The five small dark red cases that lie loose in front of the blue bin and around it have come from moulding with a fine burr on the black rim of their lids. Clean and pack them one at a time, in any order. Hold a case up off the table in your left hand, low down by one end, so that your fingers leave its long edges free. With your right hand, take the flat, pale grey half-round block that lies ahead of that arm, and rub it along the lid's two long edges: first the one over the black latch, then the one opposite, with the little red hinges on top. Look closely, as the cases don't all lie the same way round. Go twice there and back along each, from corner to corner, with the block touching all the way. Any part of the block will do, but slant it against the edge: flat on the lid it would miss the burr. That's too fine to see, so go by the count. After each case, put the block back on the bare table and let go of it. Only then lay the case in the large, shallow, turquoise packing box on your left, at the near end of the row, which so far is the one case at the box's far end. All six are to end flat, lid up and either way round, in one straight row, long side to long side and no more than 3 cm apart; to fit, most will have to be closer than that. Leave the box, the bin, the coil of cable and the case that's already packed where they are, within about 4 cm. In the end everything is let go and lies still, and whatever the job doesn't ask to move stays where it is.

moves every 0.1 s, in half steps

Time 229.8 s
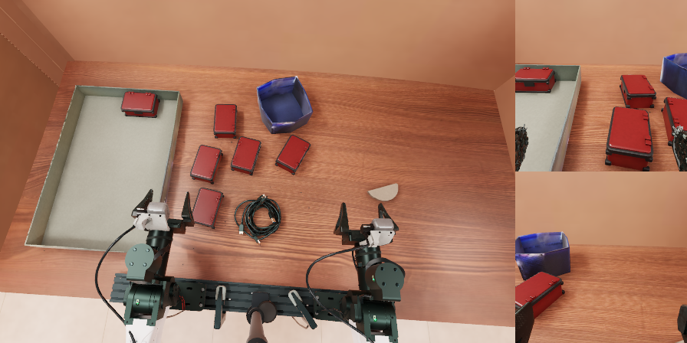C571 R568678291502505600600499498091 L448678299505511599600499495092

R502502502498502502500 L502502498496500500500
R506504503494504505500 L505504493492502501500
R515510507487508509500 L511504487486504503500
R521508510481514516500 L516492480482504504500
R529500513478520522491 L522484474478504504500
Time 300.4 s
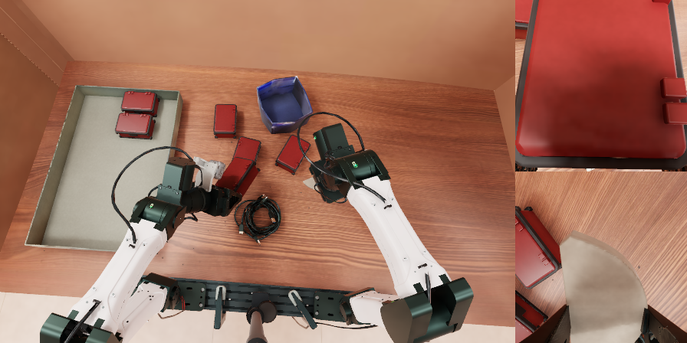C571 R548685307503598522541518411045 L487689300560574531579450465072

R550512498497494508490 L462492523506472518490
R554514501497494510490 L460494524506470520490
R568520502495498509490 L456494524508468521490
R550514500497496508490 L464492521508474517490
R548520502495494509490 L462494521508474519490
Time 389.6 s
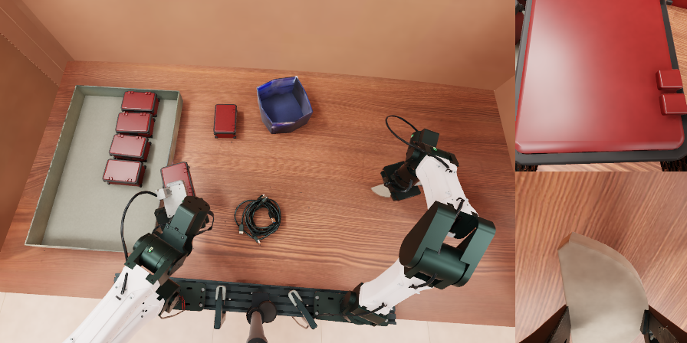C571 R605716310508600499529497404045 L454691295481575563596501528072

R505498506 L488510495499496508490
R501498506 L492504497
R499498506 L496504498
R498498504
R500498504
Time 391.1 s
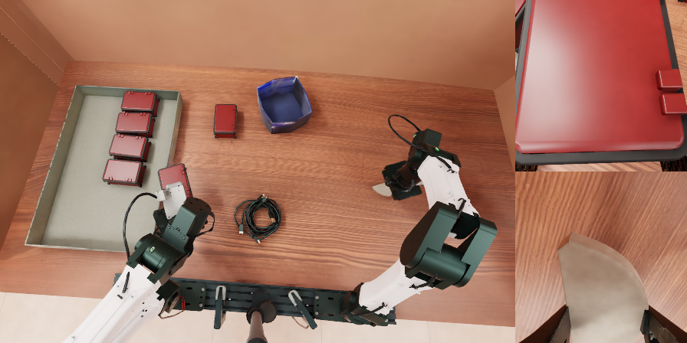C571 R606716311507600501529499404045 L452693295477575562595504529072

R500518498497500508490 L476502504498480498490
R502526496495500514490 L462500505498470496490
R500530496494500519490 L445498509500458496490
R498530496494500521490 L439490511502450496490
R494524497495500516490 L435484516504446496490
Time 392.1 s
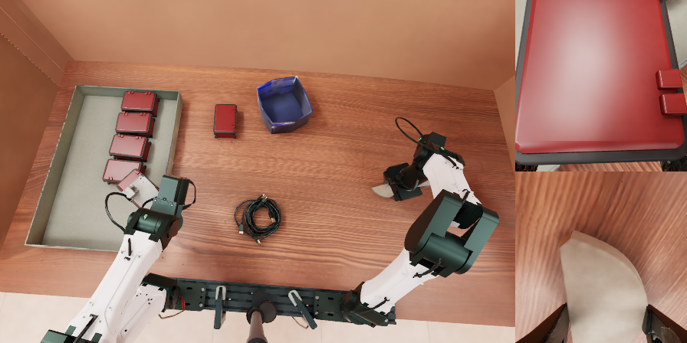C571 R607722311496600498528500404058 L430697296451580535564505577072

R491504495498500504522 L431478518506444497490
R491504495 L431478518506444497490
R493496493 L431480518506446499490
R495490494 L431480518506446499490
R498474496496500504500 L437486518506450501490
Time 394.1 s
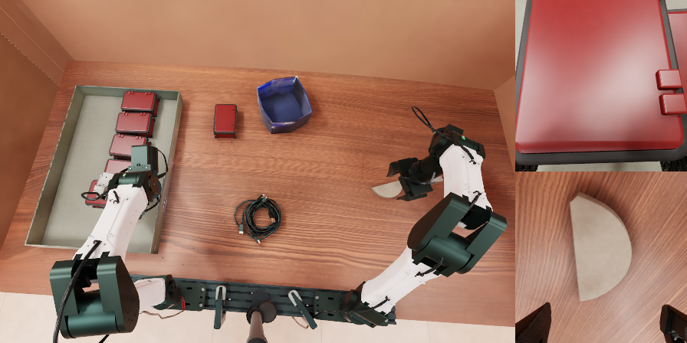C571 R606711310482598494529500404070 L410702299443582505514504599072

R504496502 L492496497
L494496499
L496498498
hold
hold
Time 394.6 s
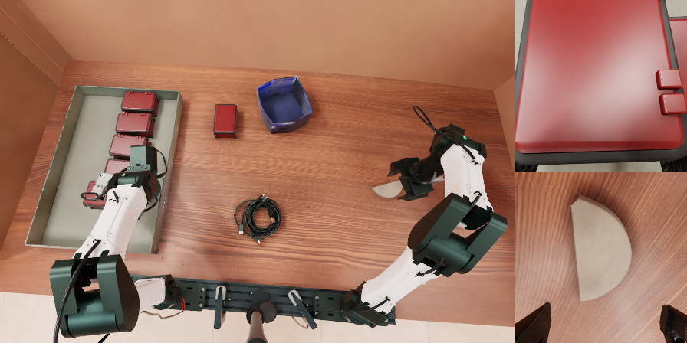C571 R606710310483598495528500404070 L409702299441581504513504599072

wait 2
L500498504
L500498504
L500498504
L500496504
L500496504
L500504504
L500512504
L500536502
L500558502
L501578492496502498490
L503584484492502499490
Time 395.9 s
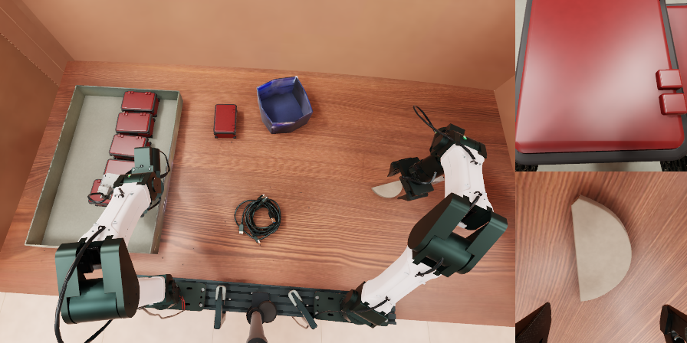C571 R606710310483598495528500404070 L409709302441580507513500599072

L503570486492502499490
L505556488492502499490
L505538490494502499490
L505528490494502499490
L505520488
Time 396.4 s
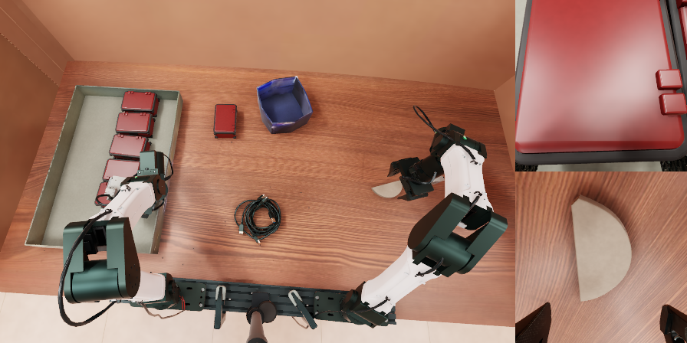C571 R606710310483598495528500404070 L409717303441581506512502599072

L505516488
L505512488
L505512488
L505512488
L505512488
L505510490
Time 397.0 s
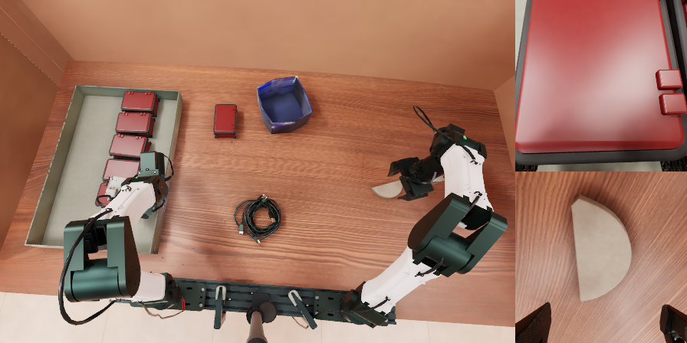C571 R606710310483598495528500404070 L409718303441580506513502599072

L505510490
L505508490
L505508491
L503508492
L503506494498502498514
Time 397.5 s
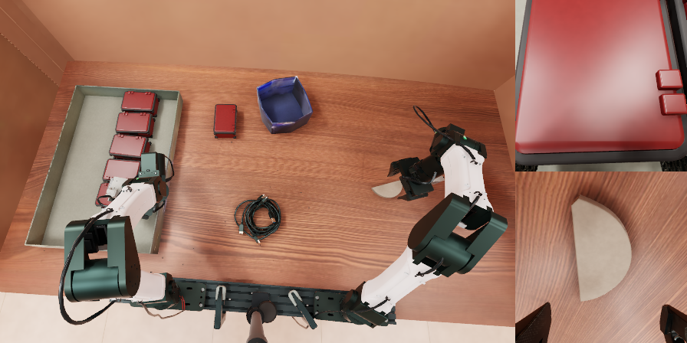C571 R606710310483598495528500404070 L409718302440580506513502599072

L504506496498500498512
L504504498498500498510
L501496510
L499494512
L499494512
L498474520508500501500
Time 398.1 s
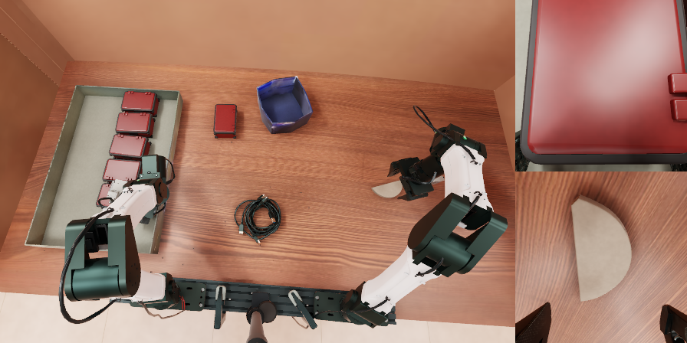C571 R606710310483598495528500404070 L409719300441581504513505599083

L499456530512500501500
L499434528514500501500
L500414526514500501500
L510398525514502501500
L520392526514504501500
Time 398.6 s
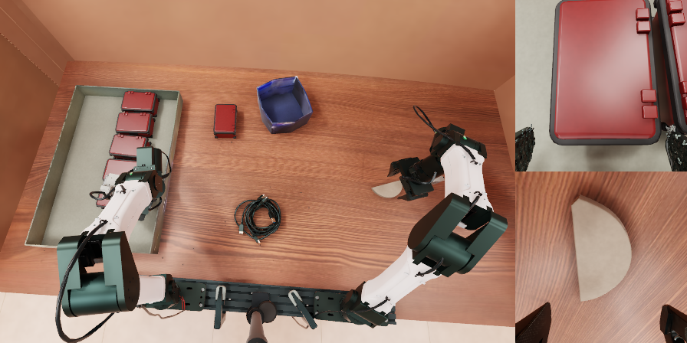C571 R606710310483598495528500404070 L410708301442581503514507599083

L539406537516512501500
L556420547518522500500
L567444556514532501504
L570460560512538501500
L548472548510530501500
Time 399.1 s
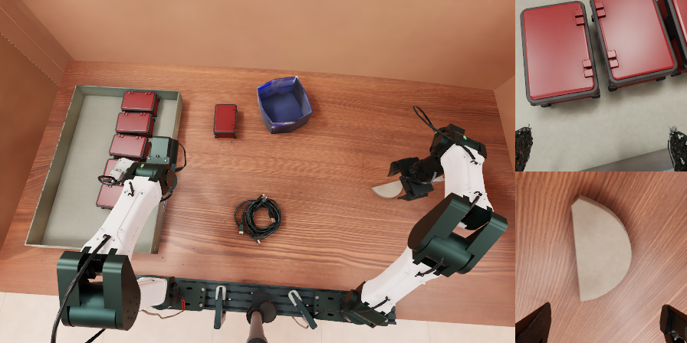C571 R606710310483598495528500404070 L422698309444581517531502595086

L550480546506536501500
L559482555504542502500
L548484546504536502500
L550488548502538502505
L559494553500544502505
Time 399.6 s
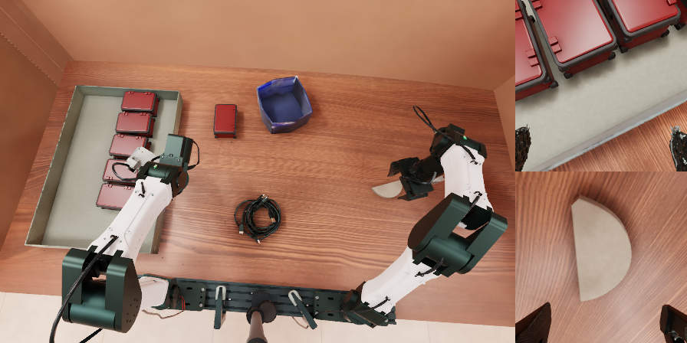C571 R606710310483598495528500404070 L431697317449580531552501586090

L550494542498536502500
L554494545498540502500
L561492555500544504500
L552492546500536502500
L554490545500540502500
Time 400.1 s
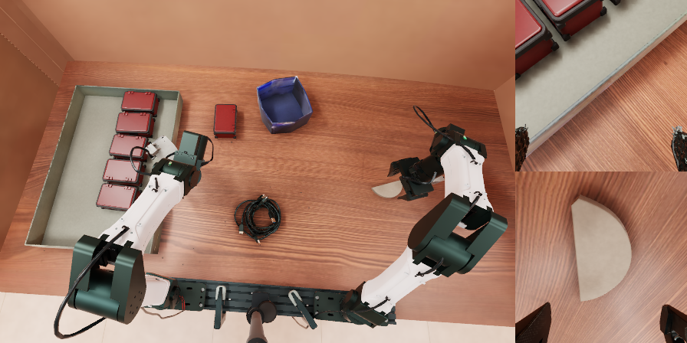C571 R606710310483598495528500404070 L442699325456581540571503571091

L561484555502544502500
L555482549504538502500
L561484551502540502500
L565486554502544502500
L557484549504538500500
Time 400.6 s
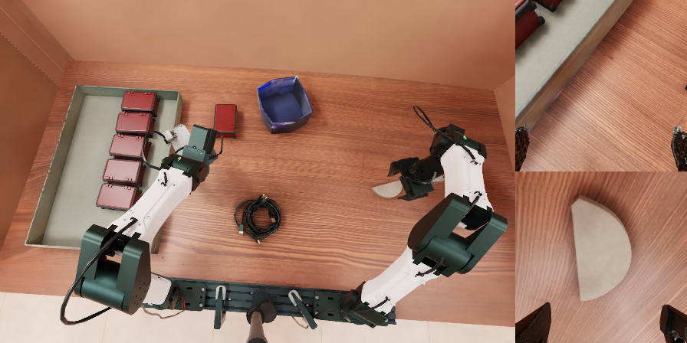C571 R606710310483598495528500404070 L453698334467580550585503552091

L561484549502542500500
L569484554504546502500
L561484549504540500500
L564486546502544502500
L569482554504546500500
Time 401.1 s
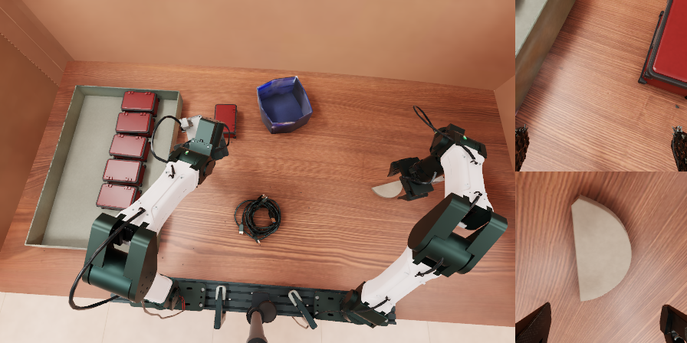C571 R606710310483598495528500404070 L463698342479580556595503531091

L563482549506540499500
L560490545504540500500
L556496543504536500500
L554496545506534499500
L546502538504528500500
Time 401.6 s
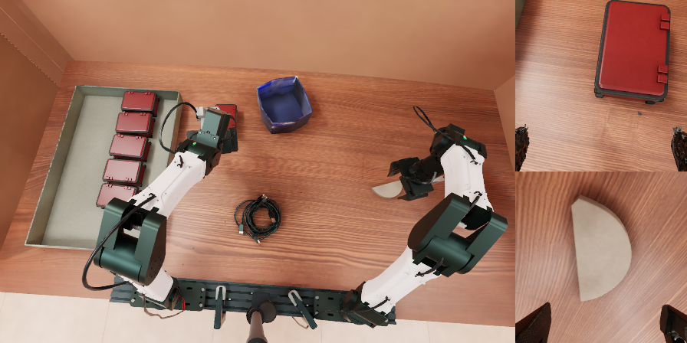C571 R606710310483598495528500404070 L472700349491580559599503511091

L537504531504522500500
L531506527506516497500
L526504524506514497500
L524500522506512497500
L520502520504510498500
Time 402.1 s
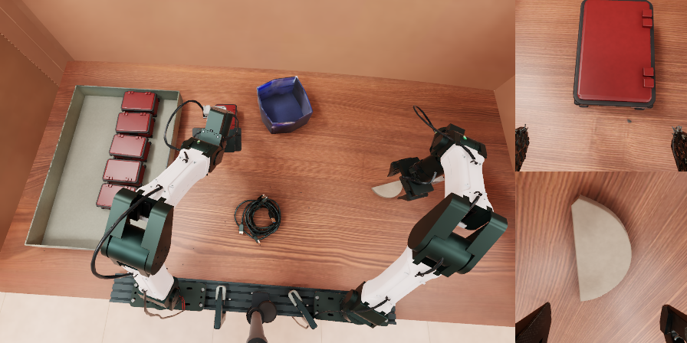C571 R606710310483598495528500404070 L475704352496580560600503503091

L516502519506508497500
L514500521506506497500
L512498517506504497500
L511496513
L509492513504504500500
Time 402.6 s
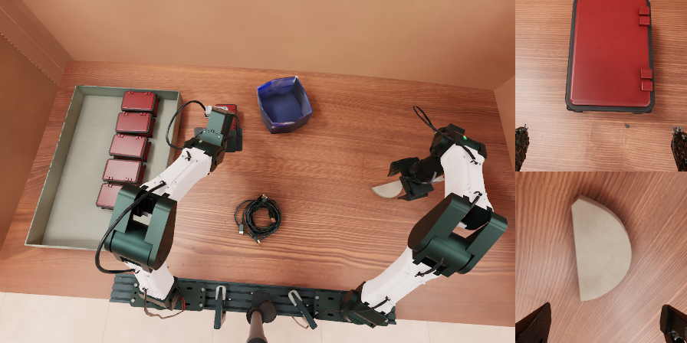C571 R606710310483598495528500404070 L476706353496580560600503502091

L509490511
L509488511504504498500
L509488511506504497500
L509488511
L507492507
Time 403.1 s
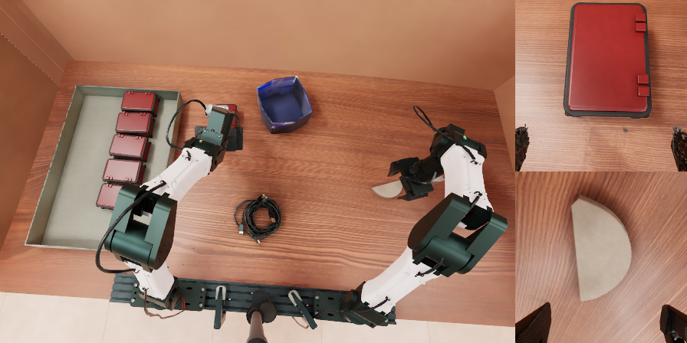C571 R606710310483598495528500404070 L476705354497579561600503501091

L504494504
L502496502
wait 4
R500506500 L500506504
R502512500 L501514506
R502528502 L503534512
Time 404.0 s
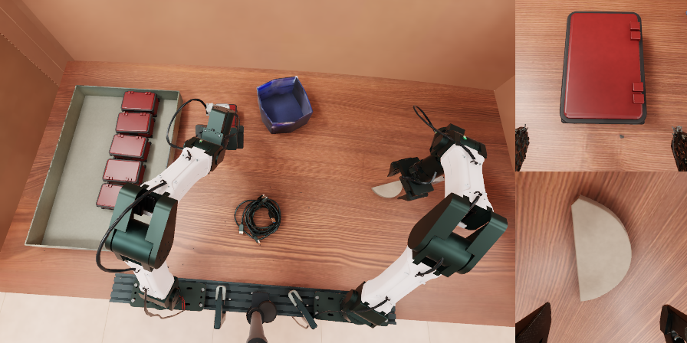C571 R606710311483598495528500404070 L477705356498578563600502501091

R504542500 L503554516
R504558496 L502568518
R499570488492500505500 L500572518
R495566484492500505500 L499560514
R492556483492500505500 L499546510
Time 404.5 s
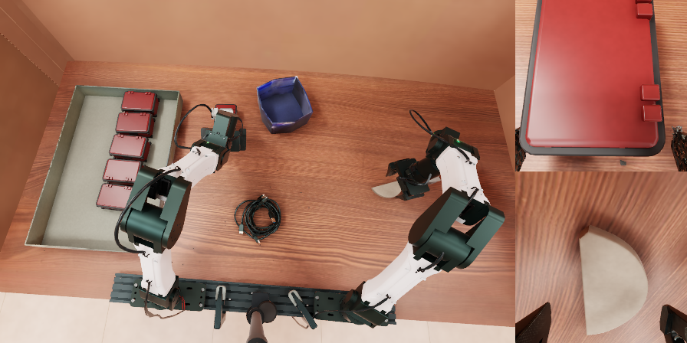C571 R608718313484599497528502404070 L479717360498578562600502500091

R492542483492500505500 L497528506
R493534485494500505500 L497518506
R493528485494500505500 L496512502
R490526483494500505500 L496508500
R491524485494498505500 L496506500
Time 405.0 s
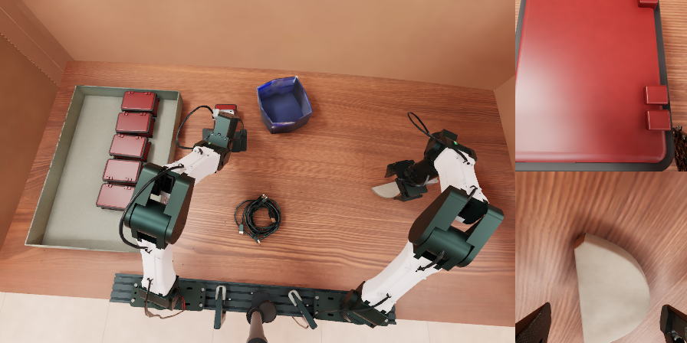C571 R608720313484599497528502404070 L479720360499578563600502500091

R491524485494498505500 L496506500
R491522485494498505500 L496506500
R491522485494500505500 L496508498
R493518489 L496508498
R495510494 L496504498
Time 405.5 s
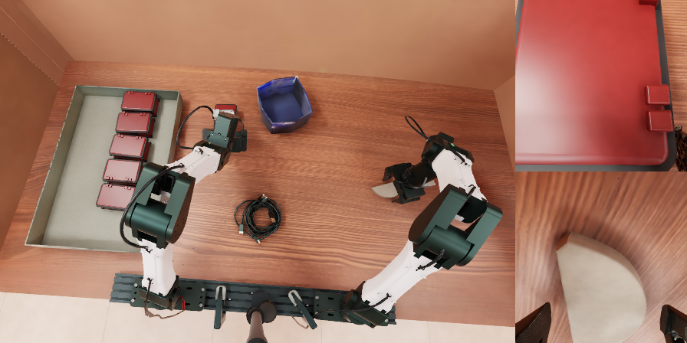C571 R607723311482598495528500404070 L479720361499578562600502500091

R498504498 L496502500
L496502500
hold
hold
R500498500500500500460 L496500500500500500460
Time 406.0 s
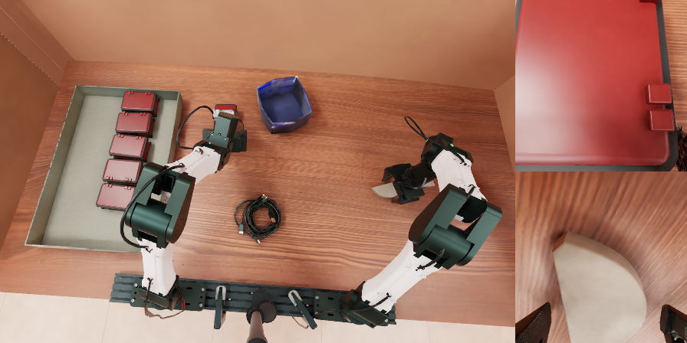C571 R607723311482598494528500404059 L479721360499578562600502500081

R500500500500500500460 L496500500500500500460
R500500500500500500460 L498500500500500500460
R502500498500500500460 L498500500500500500460
R502500500500500500460 L498500500500500500460
R502498500500500498460
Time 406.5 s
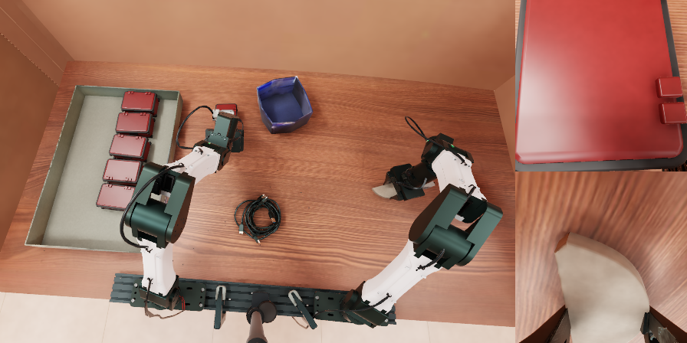C571 R607723310481598495528500404045 L479721361499578562600502499072

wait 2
R500490500 L500490498
R500480500 L500480498
R496454500 L500456496
R492428503 L500430496502500502490
R477404512509496493490 L503412484507506507490
R466384521519496486490 L510398477515510511490
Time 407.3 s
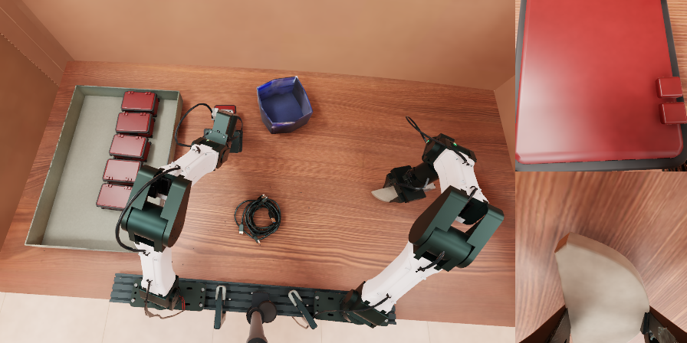C571 R604718307479597490529497404045 L478716358498581559600504498072

R444388523523494484490 L517406470522516516490
R429408512521494486490 L514432455520516522490
R419432497513496489490 L517462442514520527490
R419446493511498489490 L513476439513518529490
R419446497513500489490 L511470443517518531490
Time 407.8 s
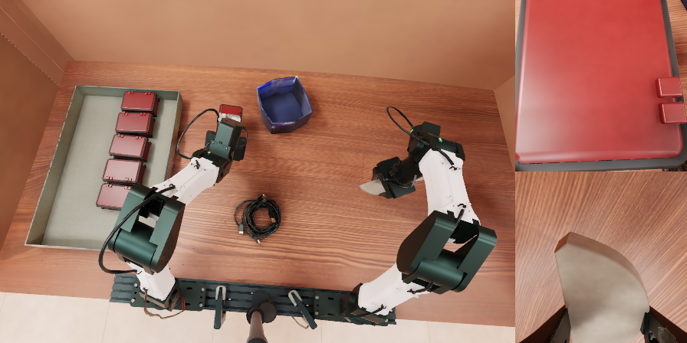C571 R589704308485599498536504407045 L481709350496575567598516487072

R421444497515500487490 L511464445519518530490
R448454499511502489490 L506466459516512523490
R449456496511502489490 L504468457514512523490
R443456493511502487490 L504470453516514525490
R427448492513500487490 L509470443516516527490
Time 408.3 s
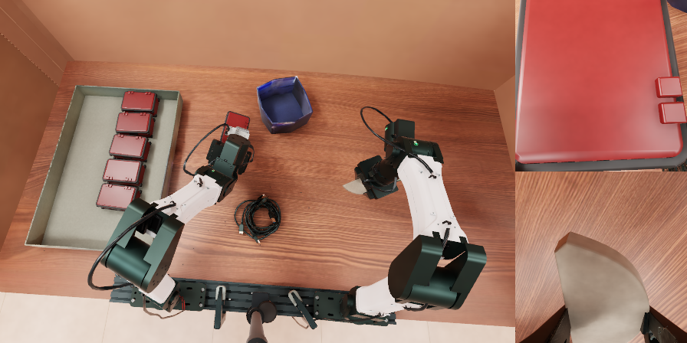C571 R575697307490599503541507409045 L484706342495569573592531477072

R447454497513502489490 L506470457514512521490
R451456494513504489490 L504470457514512521490
R445458491511504487490 L504472453516512523490
R429450490513500487490 L509472443516516527490
R451458492511504491490 L504474457514512521490
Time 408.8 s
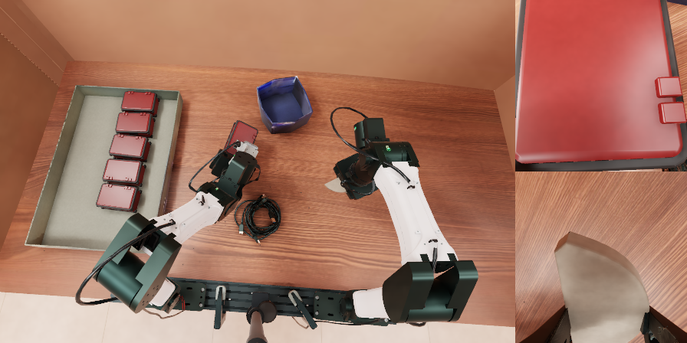C571 R561691307495600508545510411045 L487704334495563577584544470072

R455454494513506491490 L502474460516510521490
R447450495515504489490 L502474454516512523490
R429440494517500486490 L507476443516516527490
R452444500517504490490 L502476458514510521490
R455438508521506492490 L500476458514510521490
